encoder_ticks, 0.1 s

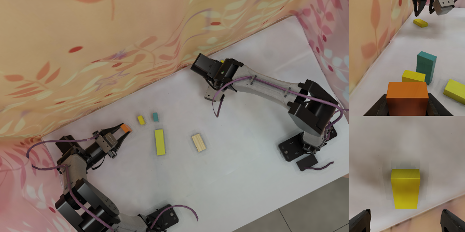R joints 31 114 78 -51 18 -102, 347 -161 56, 21 -24 -95, 74 67 -1, 60. L joints 15 119 59 -44 78 104, 327 228 87, 20 -96 -20, -98 -21 1, 28. Camera 221 89 1227, 6 -3 -100, -47 -88 0
2405,3347,2937,1470,2255,891,60,2218,3398,2716,1546,2933,3231,28

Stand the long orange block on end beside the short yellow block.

2397,3348,2926,1485,2255,884,60,2205,3397,2693,1626,2932,3170,16
